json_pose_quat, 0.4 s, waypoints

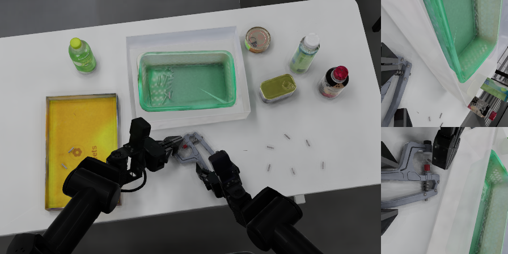R 421 -49 21, 69 32 -64, 42 -91 0, 55. L 478 35 34, 41 -77 -50, -70 -61 37, 3. Camera 144 24 1368, 27 -2 -96, -7 -100 0
{"right": {"position": [0.421, -0.049, 0.021], "rotation": [0.091, -0.884, -0.197, -0.413], "gripper": 0.055}, "left": {"position": [0.478, 0.035, 0.034], "rotation": [0.346, 0.822, -0.272, 0.362], "gripper": 0.003}}

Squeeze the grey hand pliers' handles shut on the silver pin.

{"right": {"position": [0.419, -0.049, 0.021], "gripper": 0.044}, "left": {"position": [0.477, 0.036, 0.034], "rotation": [0.345, 0.822, -0.273, 0.362], "gripper": 0.000}}
